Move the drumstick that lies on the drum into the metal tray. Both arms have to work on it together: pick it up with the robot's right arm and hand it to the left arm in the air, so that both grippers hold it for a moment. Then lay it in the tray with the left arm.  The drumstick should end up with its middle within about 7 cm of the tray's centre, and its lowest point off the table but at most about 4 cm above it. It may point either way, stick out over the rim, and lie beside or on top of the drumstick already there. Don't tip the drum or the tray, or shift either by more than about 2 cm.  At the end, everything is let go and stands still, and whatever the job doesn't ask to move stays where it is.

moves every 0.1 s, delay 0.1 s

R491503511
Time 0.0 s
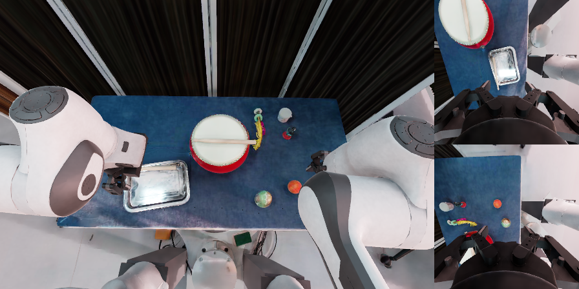C568 R564646276500600500493500400085e556561159 L440644288499600500491500400085e430561169

R481507522
R479508524
R471513531
R466516536
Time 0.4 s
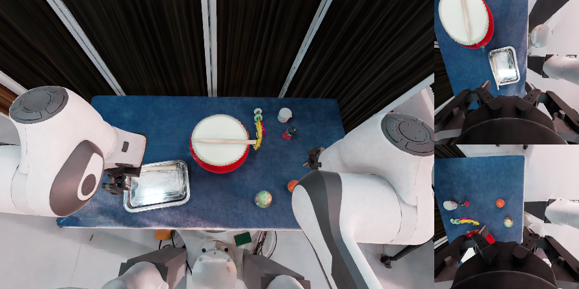C568 R561647281501600502494502400085e556559163 L440644288499600500491500400085e430561169

R463518540497501502500
R468516534497501502500
R468517535497501502500
R467517536497501502500
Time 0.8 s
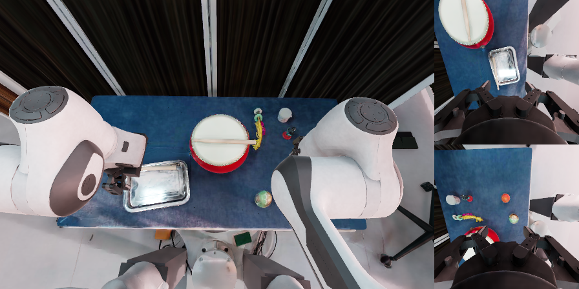C568 R554650290502600502495502400085e556555173 L440644288499600500491500400085e430561169

R464518538498501502500
R469515532498501502500
R468518533498501502500
R467520534498501502500
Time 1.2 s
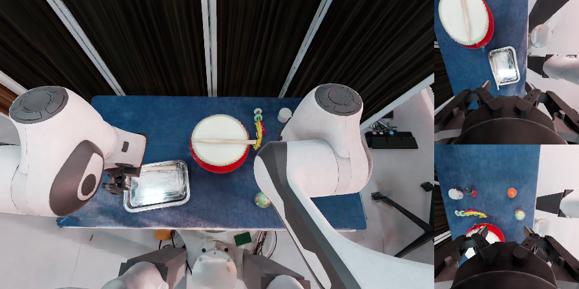C568 R546654299502600502496502400085e555553185 L440644288499600500491500400085e430561169

R464522537498502502500
R469519530497502502500
R469522531497501502500
R470524533498501502500
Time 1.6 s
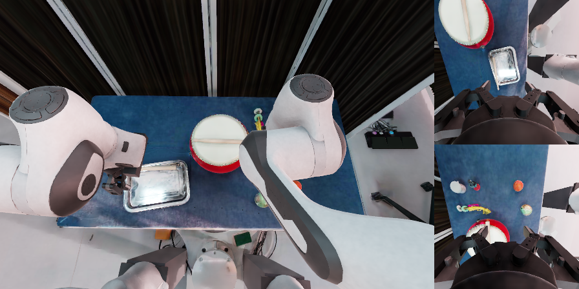C568 R539658307501600501497501400085e555553196 L440644288499600500491500400085e430561169

R468527537
R473524530
R473528530
R474531530
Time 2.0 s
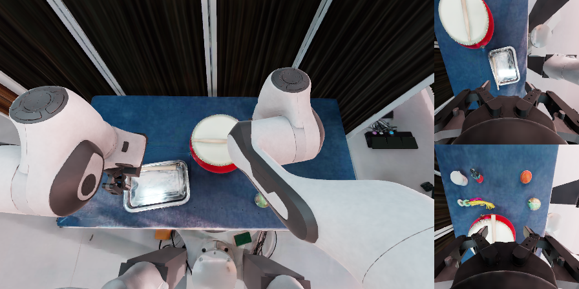C568 R531664316499600501496501400085e554554207 L440644288499600500491500400085e430561169

R474533531
R478530527
R483531522
R488530517
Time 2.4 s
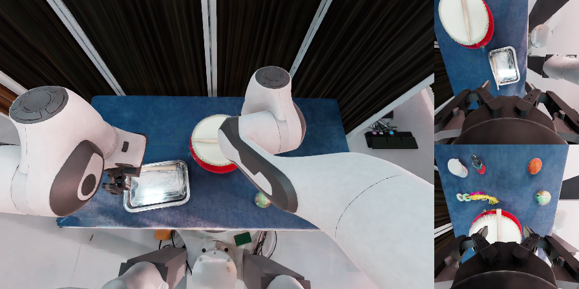C568 R525671322498600501496501400085e553556217 L440644288499600500491500400085e430561169

R491528514
R493525511499500498500
R493522509
R493518508
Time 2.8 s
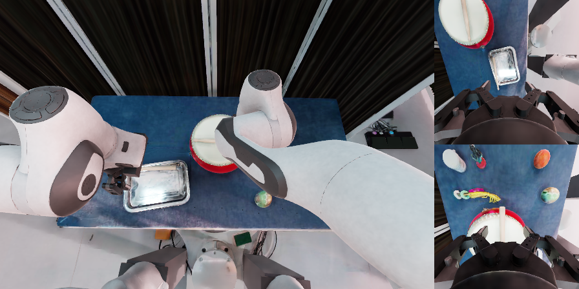C568 R524678325498600500497500400085e553558224 L440644288499600500491500400085e430561169

R494516508
R494515508
R494515507
R495516507
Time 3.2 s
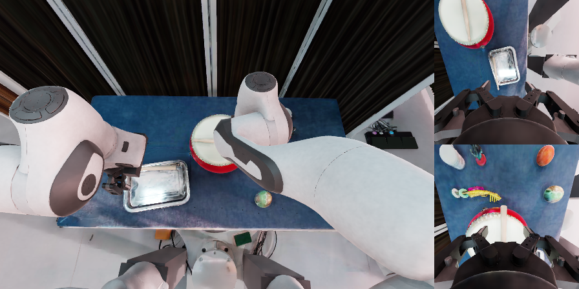C568 R523680326499600500497500400085e552559226 L440644288499600500491500400085e430561169

R495514506
R496512506
R496509505
R497507505
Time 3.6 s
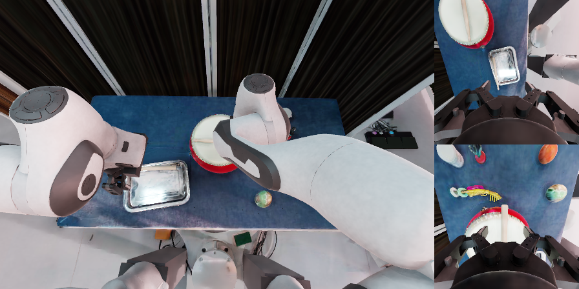C568 R522682326499600500497500400085e552560228 L440644288499600500491500400085e430561169

R497506504
R497506504
R497506503
R497507503
R498507503
R498507503
R498507503
R498507503
R498507503
R497506503
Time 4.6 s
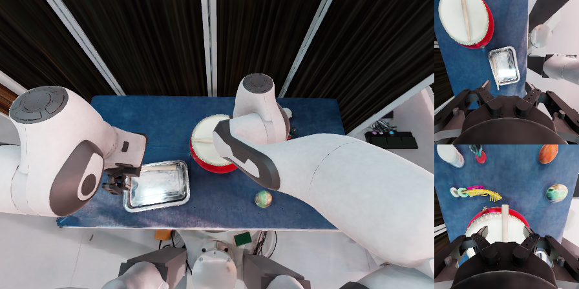C568 R522683327499600500496500400085e552560229 L440644288499600500491500400085e430561169

R497505503
R499502503
R500500502
hold
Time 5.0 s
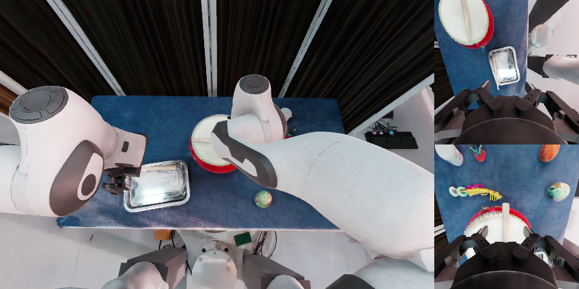C568 R521684327500600500496500400085e552561230 L440644288499600500491500400085e430561169

hold
hold
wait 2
R501499500500500500460
R501500500500500500460
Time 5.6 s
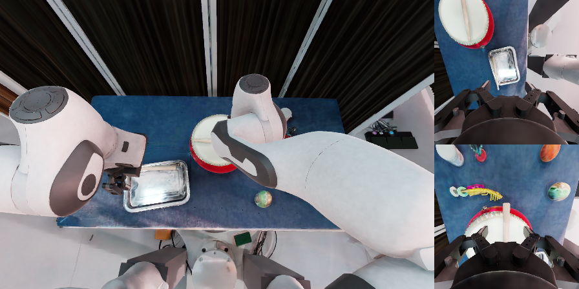C568 R521684327500600500496500400083e552561230 L440644288499600500491500400085e430561169

R501500500500500500460
R501500500500500500460
R501500500500500500460
R501500500500500500460
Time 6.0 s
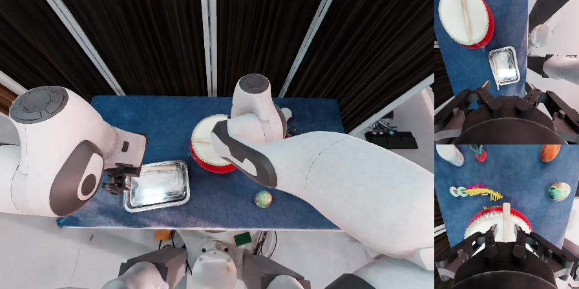C568 R521684327500600500496500400028e552561230 L440644288499600500491500400085e430561169

R501500500500500500473
R501500499500500500486
R501500499500500500486
R501500499500500500486
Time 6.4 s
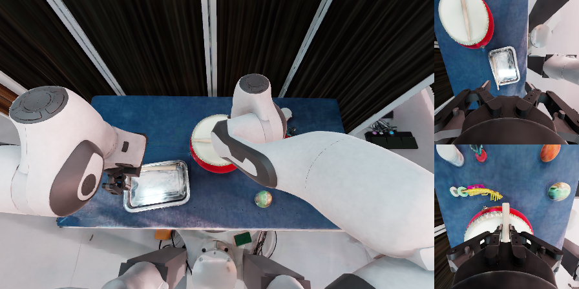C568 R522684328500600500496500400014e552561230 L440644288499600500491500400085e430561169

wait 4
R496486497 L509504510500499494465
R492472494 L518509520499499489465
R492470494 L518509521499499489468
R483465486 L523514527498500486483
